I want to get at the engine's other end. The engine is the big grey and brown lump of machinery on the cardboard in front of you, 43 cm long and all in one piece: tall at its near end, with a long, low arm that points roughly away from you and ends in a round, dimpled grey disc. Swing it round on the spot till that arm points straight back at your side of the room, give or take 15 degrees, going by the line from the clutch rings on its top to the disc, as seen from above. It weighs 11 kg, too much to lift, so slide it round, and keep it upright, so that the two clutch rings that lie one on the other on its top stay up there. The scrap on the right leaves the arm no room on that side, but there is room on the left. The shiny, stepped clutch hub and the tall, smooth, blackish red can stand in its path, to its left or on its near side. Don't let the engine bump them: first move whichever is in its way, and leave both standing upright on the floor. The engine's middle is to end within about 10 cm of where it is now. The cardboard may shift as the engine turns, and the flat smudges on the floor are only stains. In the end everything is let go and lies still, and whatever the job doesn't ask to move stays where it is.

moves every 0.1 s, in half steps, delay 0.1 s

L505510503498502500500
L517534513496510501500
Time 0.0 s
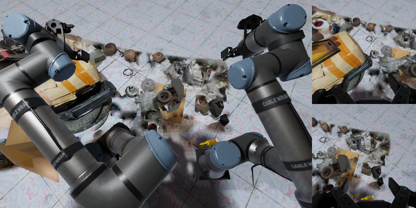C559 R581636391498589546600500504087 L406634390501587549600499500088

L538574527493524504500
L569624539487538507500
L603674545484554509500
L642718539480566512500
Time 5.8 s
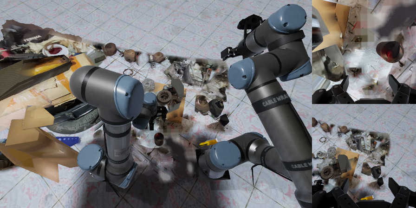C559 R581636391498589546600500504087 L485759368500600500500500400088

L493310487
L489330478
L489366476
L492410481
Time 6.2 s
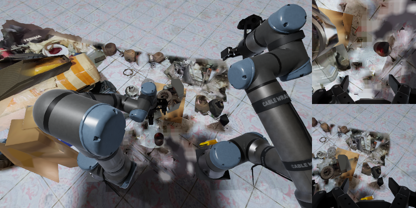C559 R581636391498589546600500504087 L485737368500600500500500400088

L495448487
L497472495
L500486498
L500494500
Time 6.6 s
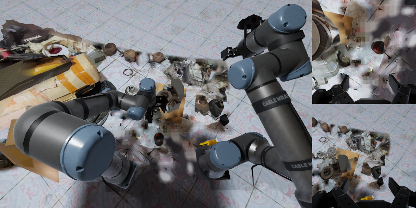C559 R581636391498589546600500504087 L484729366500600500500500400088

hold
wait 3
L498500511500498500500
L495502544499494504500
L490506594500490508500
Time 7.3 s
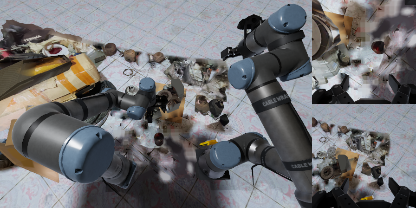C559 R581636391498589546600500504087 L484728366500600500501500400088

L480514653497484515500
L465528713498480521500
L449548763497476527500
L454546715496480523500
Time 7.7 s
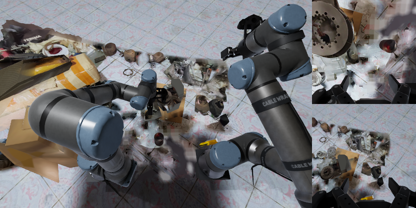C559 R581636391498589546600500504087 L482729382495600499506499400088

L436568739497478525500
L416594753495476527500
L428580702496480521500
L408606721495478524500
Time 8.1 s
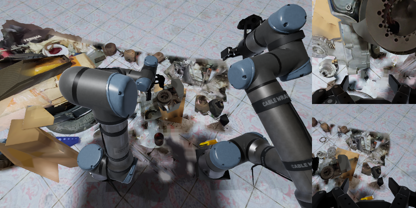C559 R581636391498589546600500504087 L475736412485599497516499401088

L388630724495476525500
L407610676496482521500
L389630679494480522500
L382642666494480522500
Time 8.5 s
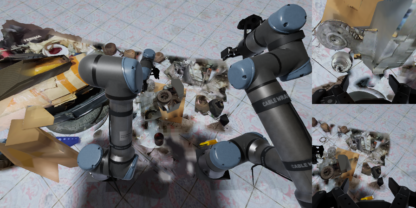C559 R581636391498589546600500504087 L464749437476597493524500403088

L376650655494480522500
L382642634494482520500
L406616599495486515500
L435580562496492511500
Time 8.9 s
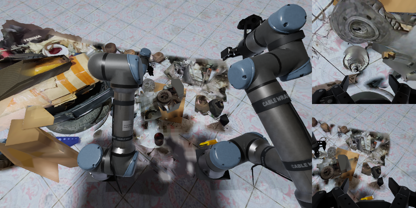C559 R581636391498589546600500504087 L450765456468594489532500405088

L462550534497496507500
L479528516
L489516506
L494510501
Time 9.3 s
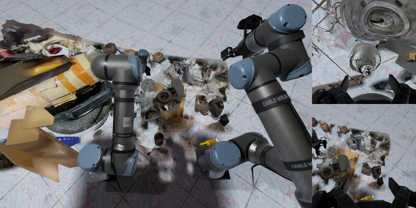C559 R581636391498589546600500504087 L444772462465593487534500406088

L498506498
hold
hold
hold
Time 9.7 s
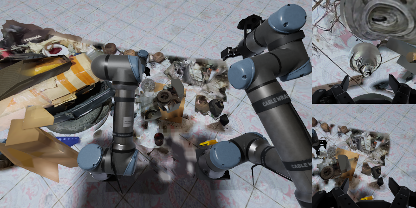C559 R581636391498589546600500504087 L443774462465593487535500406088

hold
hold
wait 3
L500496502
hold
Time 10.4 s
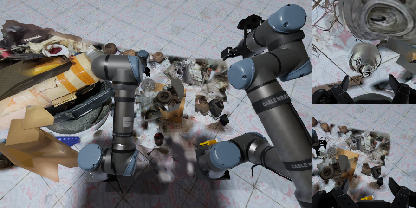C559 R581636391498589546600500504087 L444774462465593487534500406088

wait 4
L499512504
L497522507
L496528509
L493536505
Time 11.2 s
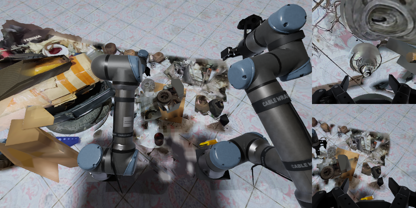C559 R581636391498589546600500504087 L444774463465593487534500406088

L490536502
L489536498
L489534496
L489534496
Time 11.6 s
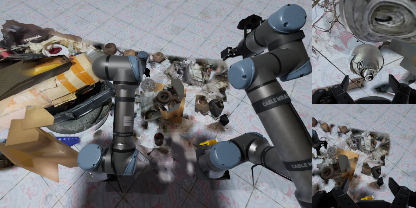C559 R581636391498589546600500504087 L443777463465593487534500406088

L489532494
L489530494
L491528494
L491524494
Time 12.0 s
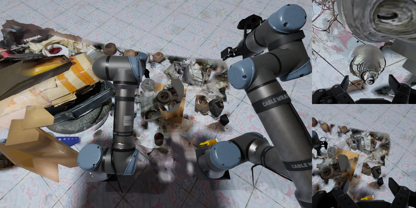C559 R581636391498589546600500504087 L442781463465593487534500406088

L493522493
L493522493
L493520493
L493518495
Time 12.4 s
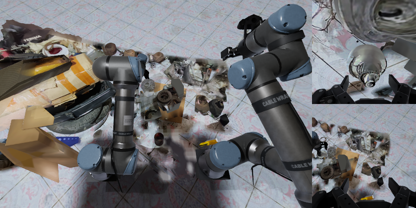C559 R581636391498589546600500504087 L441782463465593487534500406088

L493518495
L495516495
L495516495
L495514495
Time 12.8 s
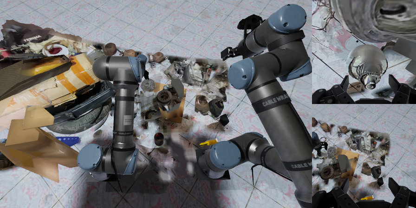C559 R581636391498589546600500504087 L440784463465593487534500406088

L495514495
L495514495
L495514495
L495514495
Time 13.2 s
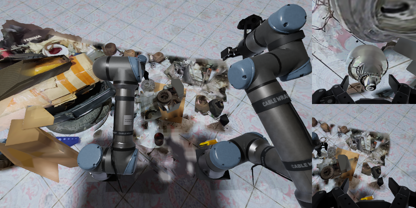C559 R581636391498589546600500504087 L440785462465593487534500406088

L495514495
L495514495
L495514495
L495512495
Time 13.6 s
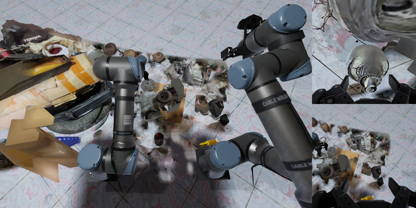C559 R581636391498589546600500504087 L440786462465593487534500406088

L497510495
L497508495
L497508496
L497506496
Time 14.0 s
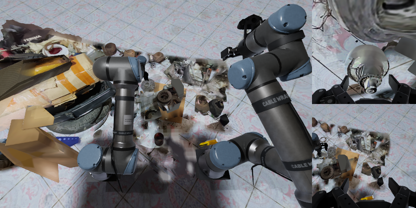C559 R581636391498589546600500504087 L439787462465593487534500406088

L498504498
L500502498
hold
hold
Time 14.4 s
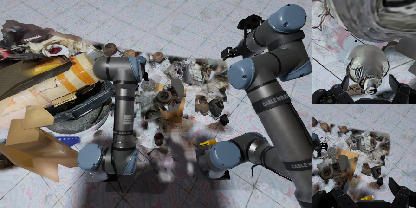C559 R581636391498589546600500504087 L439788462465593487534500406088

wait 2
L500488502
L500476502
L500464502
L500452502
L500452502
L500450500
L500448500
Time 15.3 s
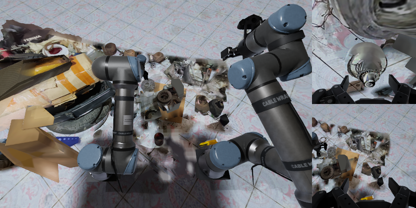C559 R581636391498589546600500504087 L439783462465593487534500406088

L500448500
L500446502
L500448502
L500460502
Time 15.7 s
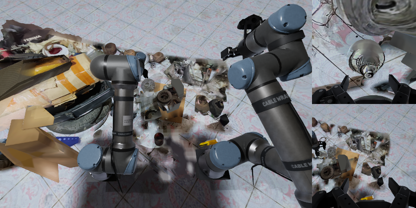C559 R581636391498589546600500504087 L439777461465593487534500406088

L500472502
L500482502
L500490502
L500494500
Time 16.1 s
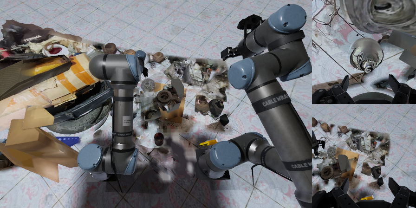C559 R581636391498589546600500504087 L439774462465593487534500406088

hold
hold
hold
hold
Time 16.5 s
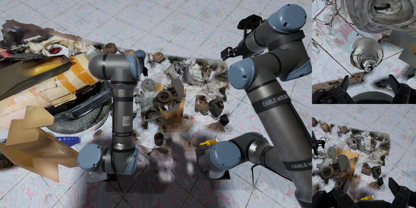C559 R581636391498589546600500504087 L439773462465593487534500406088

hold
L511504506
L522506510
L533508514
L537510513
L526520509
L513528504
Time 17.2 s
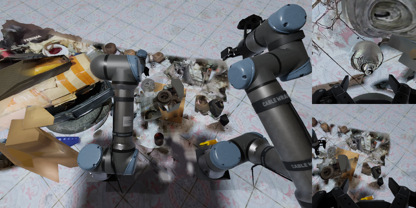C559 R581636391498589546600500504087 L442774463465593487534500406088

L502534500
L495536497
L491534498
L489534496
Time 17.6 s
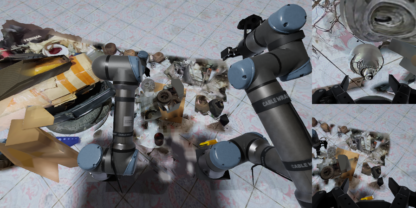C559 R581636391498589546600500504087 L443777463465593487534500406088

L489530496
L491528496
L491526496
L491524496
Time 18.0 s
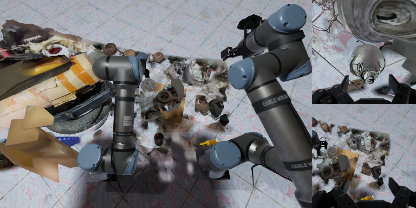C559 R581636391498589546600500504087 L442780463465593487534500406088

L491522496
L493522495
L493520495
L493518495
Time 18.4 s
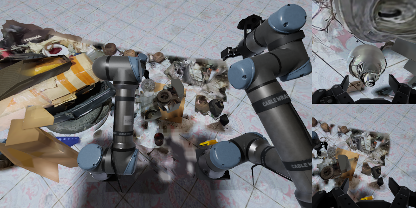C559 R581636391498589546600500504087 L441782463465593487534500406088

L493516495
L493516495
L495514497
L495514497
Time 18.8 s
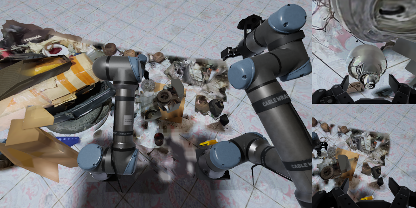C559 R581636391498589546600500504087 L441784462465593487534500406088

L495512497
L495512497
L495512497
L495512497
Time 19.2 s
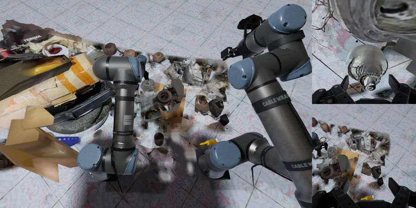C559 R581636391498589546600500504087 L440785462465593487534500406088

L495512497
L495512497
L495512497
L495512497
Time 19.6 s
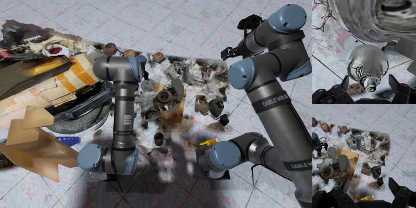C559 R581636391498589546600500504087 L440786462465593487534500406088

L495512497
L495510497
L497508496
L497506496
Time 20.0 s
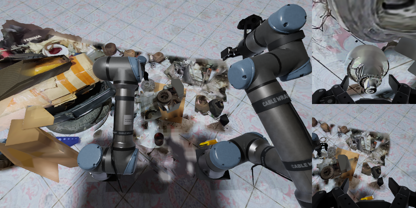C559 R581636391498589546600500504087 L439787462465593487534500406088

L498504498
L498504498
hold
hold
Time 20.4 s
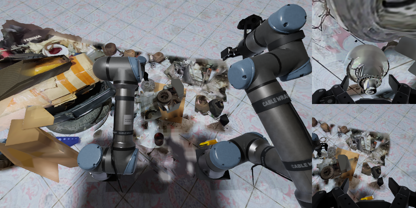C559 R581636391498589546600500504087 L439787462465593487534500406088

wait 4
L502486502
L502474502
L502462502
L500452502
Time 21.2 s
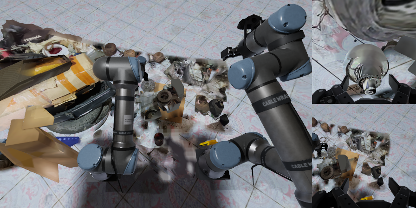C559 R581636391498589546600500504087 L439787462465593487534499406088

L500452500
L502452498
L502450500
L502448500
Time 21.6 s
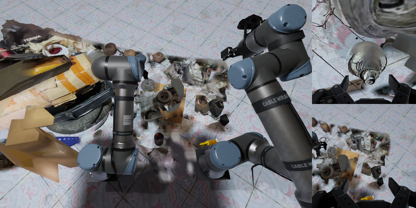C559 R581636391498589546600500504087 L439782462465593487534500406088

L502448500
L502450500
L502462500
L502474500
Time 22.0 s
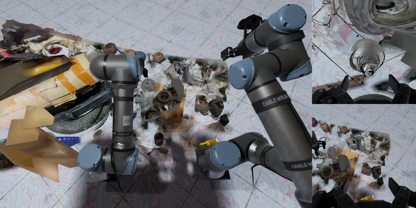C559 R581636391498589546600500504087 L439776462465593487534500406088

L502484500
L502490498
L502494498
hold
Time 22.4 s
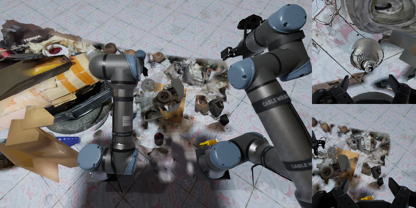C559 R581636391498589546600500504087 L439773462465593487534500406088

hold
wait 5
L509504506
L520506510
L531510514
